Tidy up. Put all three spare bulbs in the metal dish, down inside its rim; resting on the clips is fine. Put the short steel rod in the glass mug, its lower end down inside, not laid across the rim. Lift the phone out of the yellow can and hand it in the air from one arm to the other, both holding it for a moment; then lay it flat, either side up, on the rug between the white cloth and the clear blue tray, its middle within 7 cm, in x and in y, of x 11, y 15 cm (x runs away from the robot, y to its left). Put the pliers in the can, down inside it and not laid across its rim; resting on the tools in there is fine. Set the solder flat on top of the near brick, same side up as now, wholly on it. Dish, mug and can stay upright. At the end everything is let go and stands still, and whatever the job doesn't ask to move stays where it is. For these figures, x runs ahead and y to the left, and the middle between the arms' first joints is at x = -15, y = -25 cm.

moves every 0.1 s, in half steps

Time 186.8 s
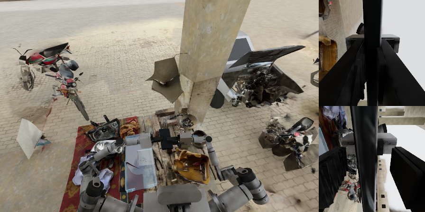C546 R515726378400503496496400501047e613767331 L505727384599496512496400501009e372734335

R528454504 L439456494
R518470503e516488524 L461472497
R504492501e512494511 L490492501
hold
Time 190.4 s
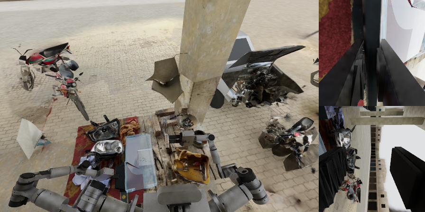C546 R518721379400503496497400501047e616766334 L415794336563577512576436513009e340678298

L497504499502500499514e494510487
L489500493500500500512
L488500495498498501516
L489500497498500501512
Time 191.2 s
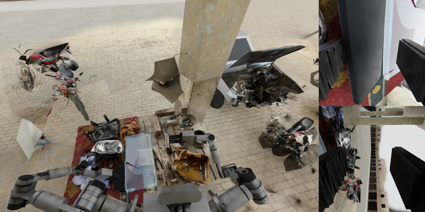C546 R518721379400503496497400501047e616766334 L412795336563577512576436512058e340678296

L495508497500500500516
L497506499500500500513e494512487
L489504497e495506485
L480500496
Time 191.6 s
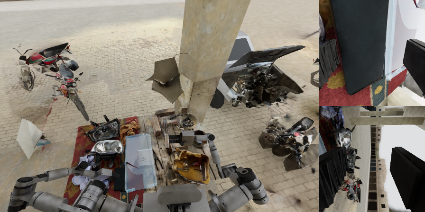C546 R518721379400503496497400501047e616766334 L410796335563577512576436512071e340678294

L463470495500498500460
L452436494500500500460
L458422500498498501481
L471418509498498501493e529406506
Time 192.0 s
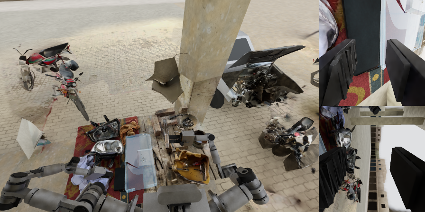C546 R518721379400503496497400501047e616766334 L403784336563576513576435512032e343664295

L476418505
L473410506e500464414
L469404510e495488390
L472408519
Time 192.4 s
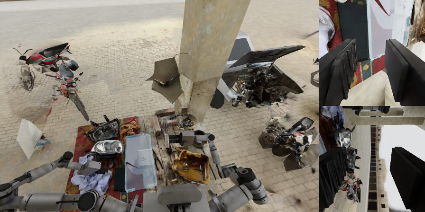C546 R518721379400503496497400501047e616766334 L399766337563577512576436513030e344657281

L490450516
L495488506
Le498506492
hold
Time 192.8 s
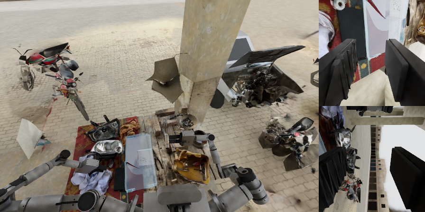C546 R518721379400503496497400501047e616766334 L398759339563577512576436512030e344657276

hold
hold
hold
R501502502499500498500e499498504
R497508511496502495500e498496507
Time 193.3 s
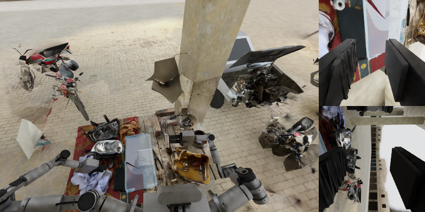C546 R518721379400504497496400502047e616765335 L398759339563577512576436512030e344657276

R495518525489506491500e495494510
R494528535483510486500e491494511
R493536546480512483500e488492514
R494544554476516482500e484490517
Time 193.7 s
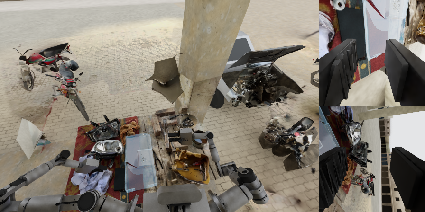C546 R517728388401515504486402516047e614764337 L398759339563577512576436512030e344657276

R494550563471520480500e483488518
R499556570466524477500e480484523
R504558574464528478500e480482523
R509560575462530478500e478482524
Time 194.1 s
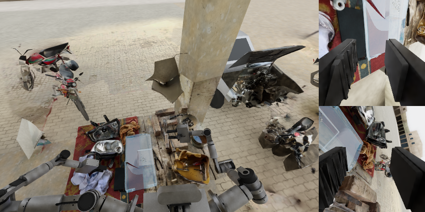C546 R517741403407534516476414545047e610761342 L398759339563577512576436512030e344657276

R516564577459534477500e475478527
R522562577459540477500e474478525
R529560573460542479500e474476525
R537560570458546480500e474474525
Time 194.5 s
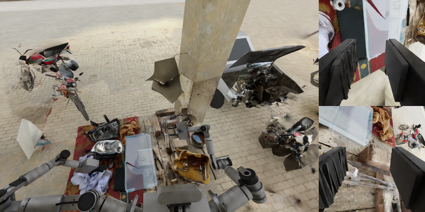C546 R523756419422556528483438576047e604756347 L398759339563577512576436512030e344657276

R542556567461548481500e474472525
R546552561462550480500e474470525
R550548553465552482500e474470525
R553540548467552483500e476470522
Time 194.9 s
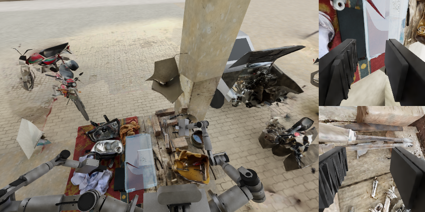C546 R533767432445575536510463592047e599750352 L398759339563577512576436512030e344657276

R554534540471550486500e477470520
R555528535477550486500e478474517
R555524527479548486500e479474515
R551518522481546487500e479474515
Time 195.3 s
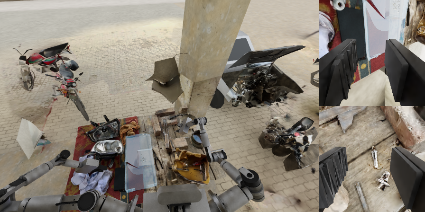C546 R546774439468587537542478588047e595745355 L398759339563577512576436512030e344657276

R545512517486542490500e483476514
R542508512488536489500e485480511
R537504510491530490500e487480510
R527500506494524494500e490486507
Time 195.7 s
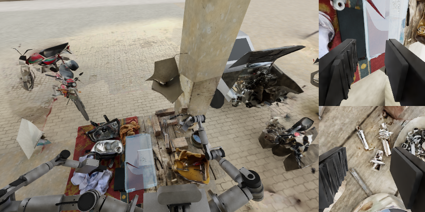C546 R554776441484592537562481576047e592741357 L398759339563577512576436512030e344657276

R520502504496518495500e493490504
R511500503497510499500e496494501
R504500501e498498501
hold
